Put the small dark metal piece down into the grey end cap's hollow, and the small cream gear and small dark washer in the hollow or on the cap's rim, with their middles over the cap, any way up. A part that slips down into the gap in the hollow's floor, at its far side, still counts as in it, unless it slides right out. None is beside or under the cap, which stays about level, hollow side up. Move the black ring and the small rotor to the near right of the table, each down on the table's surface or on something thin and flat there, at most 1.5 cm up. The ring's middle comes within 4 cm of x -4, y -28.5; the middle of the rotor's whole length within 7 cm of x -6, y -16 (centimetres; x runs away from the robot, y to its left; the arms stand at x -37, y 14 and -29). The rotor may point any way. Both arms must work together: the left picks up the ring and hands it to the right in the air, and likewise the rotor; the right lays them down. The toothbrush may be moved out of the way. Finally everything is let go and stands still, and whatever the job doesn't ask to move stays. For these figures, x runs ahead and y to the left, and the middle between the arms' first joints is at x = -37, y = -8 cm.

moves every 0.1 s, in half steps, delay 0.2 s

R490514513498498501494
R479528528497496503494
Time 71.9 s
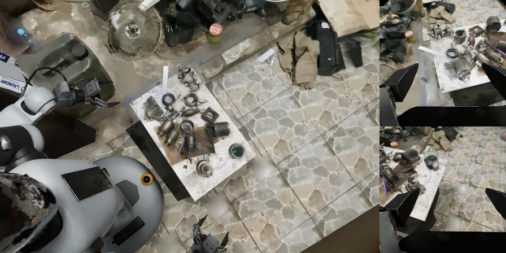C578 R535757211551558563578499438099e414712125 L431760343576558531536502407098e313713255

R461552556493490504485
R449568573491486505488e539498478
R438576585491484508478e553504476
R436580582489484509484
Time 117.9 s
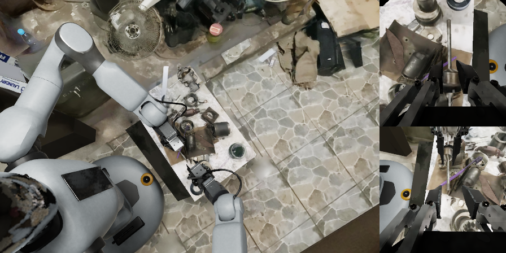C578 R508783269457571556579499562033e531679153 L494796284527589464421500439023e410686358

L506494501
L504496499
L504498499
hold
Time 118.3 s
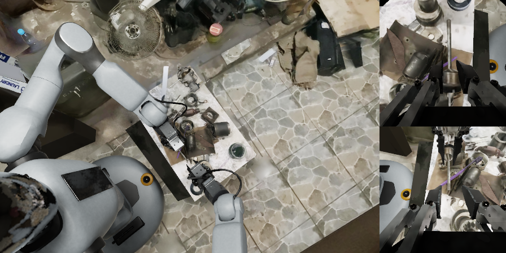C578 R508783269457571556579499562033e531679153 L494796284527589464421500439023e411685358

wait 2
R489512512
R478522526
R465536537
R463542543
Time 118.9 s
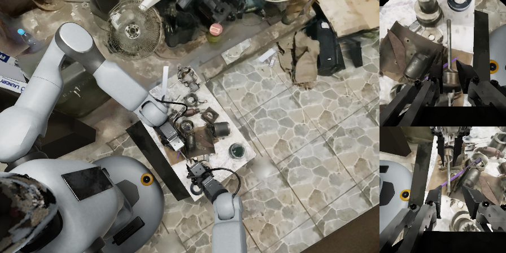C578 R506784271457571556579499562033e531680154 L494796284527589464421500439023e411685358

R470540533
R481536521e502532524
R495534512e499530514
R496532511
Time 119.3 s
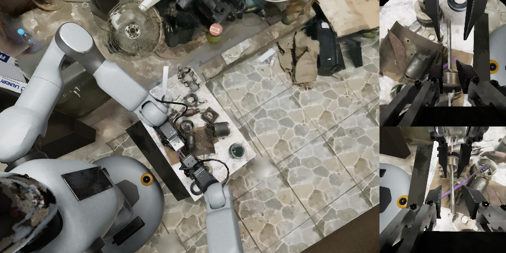C578 R499791278456571556578499562033e534685163 L495796284527589464421500439023e411685358

R502520506
R503510500
R504504499500502500466
R504504499500502500466
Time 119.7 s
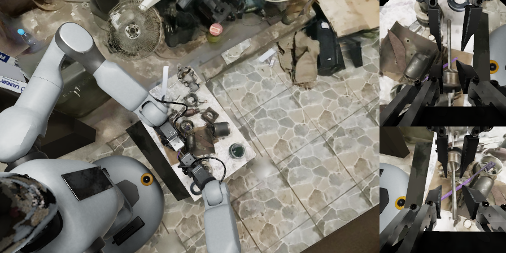C578 R498795280456571555578500562033e534688165 L495796284527589464421500439023e411685358

R504504499500500500477
R500504497500500500483
R500504497500500500483
R500502497500500500483
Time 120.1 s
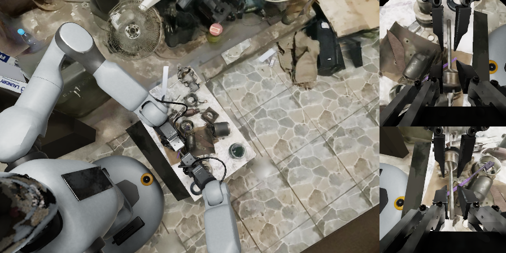C578 R498795280457571556579499562018e534689165 L494796284527589464421499439023e411685358

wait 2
L500500500502500499515
L500500500502500499515
L498500501500500500513
L494500499
R502496506 L496502498
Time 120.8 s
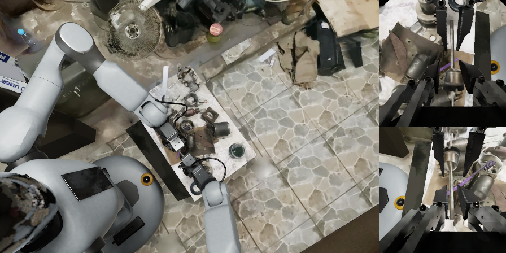C578 R498796280456571556579500562018e534689165 L495796284528589465421501439035e411685358

R502496506
R503496503
R503498503 L492478506
L487456513
R506508479501498502490 L479442528
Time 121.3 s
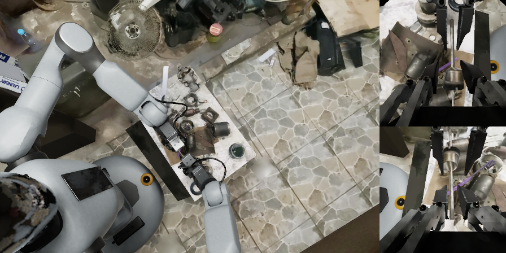C578 R498796280456571556579500562018e534689165 L494795285528589464421500439037e410684358

R508518457504494505490 L467442535
R518544412505488506490 L466476572493502495500e432454515
R522560386506484508490 L468508599488504492500e424474511
R525576399502488506490 L484544631487502490496
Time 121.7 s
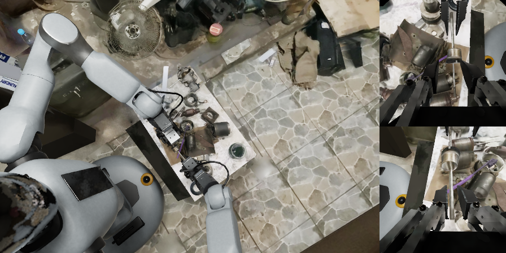C578 R499797275453568556576499565018e533689162 L490785291528588463420500440037e401678361

R522580427500494503490e484542493 L505556631483502488500
R515580464e488552510 L506566633483502488494
R511578485 L507568640483502488495e499562493
R504556499 L506566633483500488494e514572488
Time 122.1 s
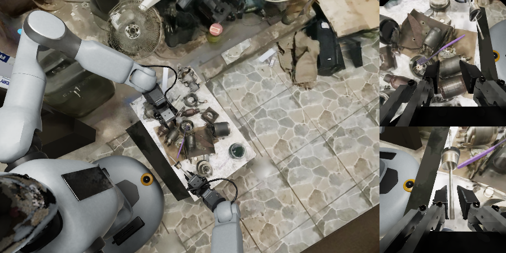C578 R503810258446565554571499571018e530694159 L488792312533580450417499444034e392679362

R503540497 L510562627485500489500
R500522497 L506552610490500491500
R497510497 L507546599491498492500
R497506497500500500515 L506544579489498493500
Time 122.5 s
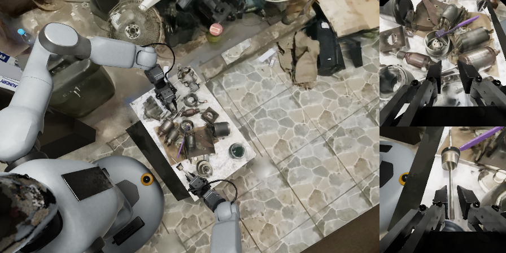C578 R504820257446564555571499570018e529700163 L489802334538569438415499447028e396692359

R497506497500500500515 L508546569491500492500
R496504495498498501513 L514548538e549578456
R497502497498498501505 L519554513e538562461
Re495506494 L513530497
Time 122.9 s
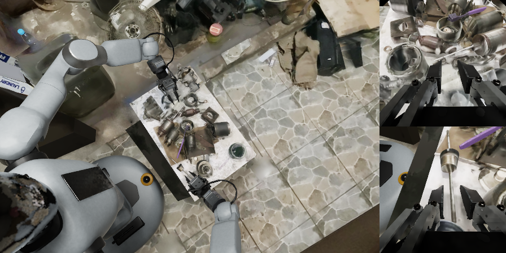C578 R504821257446564555571500570029e529701163 L491810345540561432414500449027e407705353

Re495506494 L503512497
L496502508
R502502496 L498500504
hold
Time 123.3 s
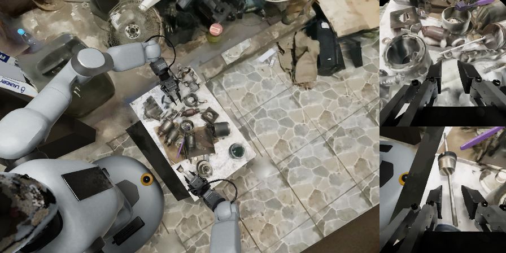C578 R504821258446564554571500571031e529702163 L494815346541562433415500448027e411712349

hold
hold
hold
hold
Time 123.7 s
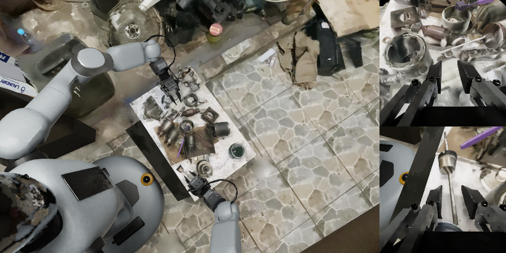C578 R504821257446564554571500571031e529701163 L493815346541562433415500448027e411712349

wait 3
R497476500 L508514488
R496450498 L518526475
R499418496 L523530465
R501402492 L520530468
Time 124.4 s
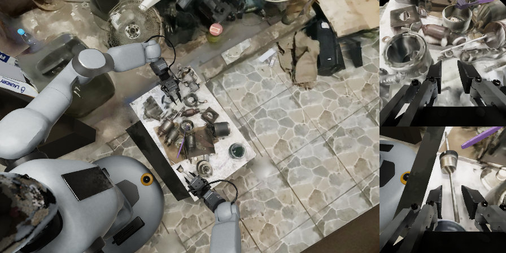C578 R504819256446565553571501571031e529700161 L494817345541562433415501448027e412713348

R518392472 L513524479
R530388454e471446418 L507518484
R532412458e468460430 L505510493
R524436472 L503506495
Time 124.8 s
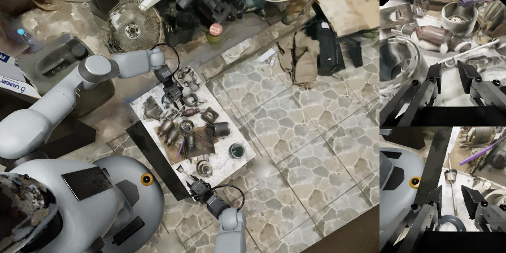C578 R507801250446565553570501571031e527689150 L498822339541562433415500448027e415716345

R505466491 L503504497
R503484503 Le496510495
R494494505 Le495510497
R495496504
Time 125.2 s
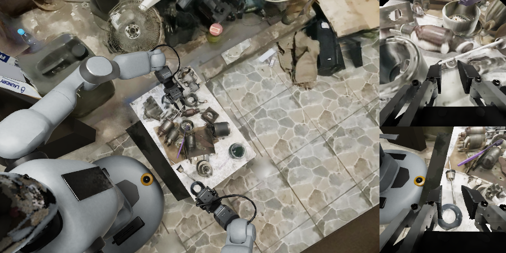C578 R512790245446565554571500571031e523684141 L499822338541562433415501448027e416717344

R498496504
R498498504
hold
hold
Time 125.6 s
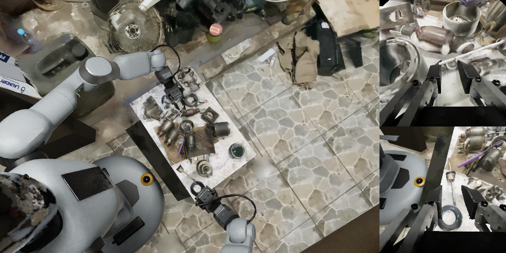C578 R511790245446565554571500571031e523684141 L499822338542561433415501448027e416718343

hold
hold
hold
hold
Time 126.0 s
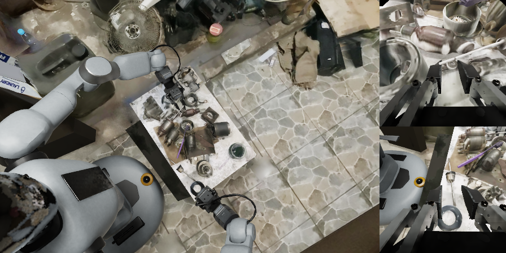C578 R511790245446565554571500571031e523684141 L499822338542562433415501448027e416718343

hold
L497502500498500501481
L497502500498500501481
L497502500500500500486
L499500498500500500492
L499500498500500500492
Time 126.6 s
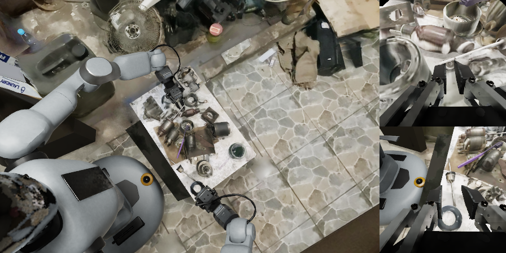C578 R511790245446564554571500571031e523684141 L499822338542561433415500448016e416718343

L499500498500500500493
hold
hold
hold
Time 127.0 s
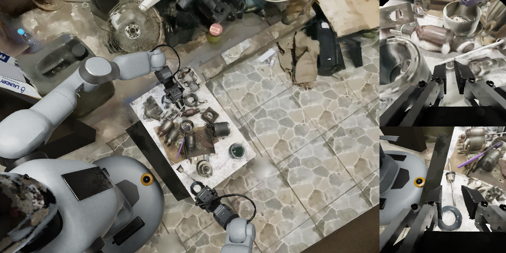C578 R511790245446564554571500571031e523684141 L499822338542561433415501447016e415718343

hold
L492494512
L482488525
L479480541
L486470548
L495456541504498499490
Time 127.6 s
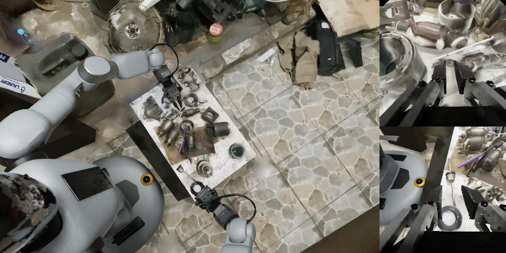C578 R511790245446564554571500571031e523684141 L495822340540562432414499448016e414717345

L498448533508498501490
L509442505515500506490
L520444481520502509490
L529436457525504511490e454432536
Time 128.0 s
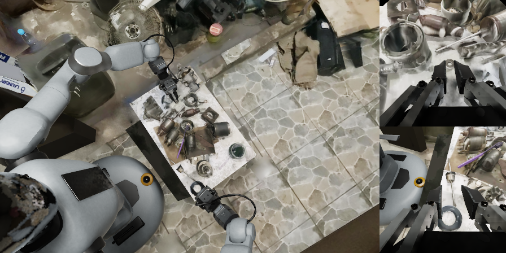C578 R511790245446564554571500571031e523684141 L491817349539567437416499446016e408710350

L529438450527504514490e465440527
L540444438530504514490
L543456430534506516490
L541472421534506519490
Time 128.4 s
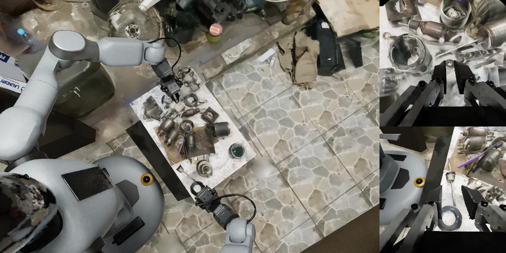C578 R511790245446564554571500571031e523684141 L493809345529584453416499446016e400697357

L542482419535504520490
L538490430533504517490
L533494436527504514490e573498478
L522496466514502507490e538504486
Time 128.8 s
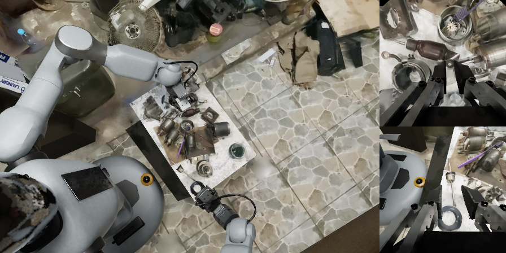C578 R511790245446564554571500571031e523684141 L499806333514596477415499447016e410690357

L516492482
L505494503
L507494502
L508494501
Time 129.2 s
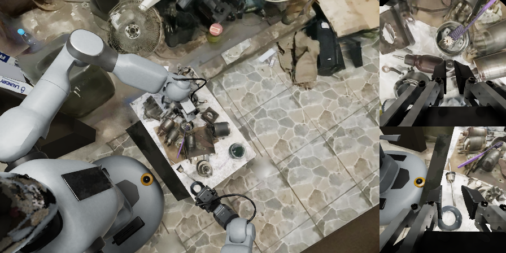C578 R511790245446564554571500571031e523684141 L501806326508599486414499448016e418690355

L507494499
L504496499
L504496499
L503496500
